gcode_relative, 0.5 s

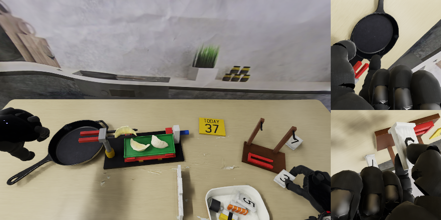R 394 -384 81, 61 53 -59, -67 74 -2, 7, tips -29 -154 181, -15 -163 178, -26 -129 97, -21 -133 86, 2 -125 79. L 413 332 222, 0 8 -100, 100 0 0, 33, tips -39 128 201, -18 166 196, -20 121 110, -9 124 99, -1 121 84. Camera 163 -12 615, 70 1 -72, 0 -100 -1

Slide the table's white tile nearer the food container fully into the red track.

T1 G91 G1 X30.1 Y-27.0 Z0.3 A-1.1 B-1.1 C17.2 S0.0
T2 G91 G1 X0.0 Y0.0 Z0.0 A0.0 B0.0 C0.0 S32.7
